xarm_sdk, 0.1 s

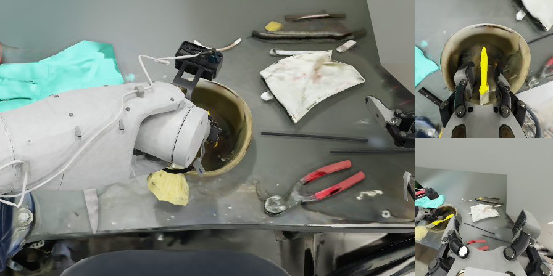R 459 -352 259, 94 24 -25, 25 -97 1, 120. L 483 -70 65, 39 -25 -89, -39 -91 9, 40. Camera 147 -7 875, 36 -9 -93, -4 -100 8
right.set_servo_cartesian([459.4, -352.3, 259.3, 177.1, -75.5, 17.4])
right.set_gripper_position(850)
left.set_servo_cartesian([483.4, -70.3, 65.3, 174.3, -27.1, -20.7])
left.set_gripper_position(280)

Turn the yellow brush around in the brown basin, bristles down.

left.set_servo_cartesian([484.6, -74.4, 62.5, 174.6, -26.6, -20.8])
left.set_gripper_position(279)
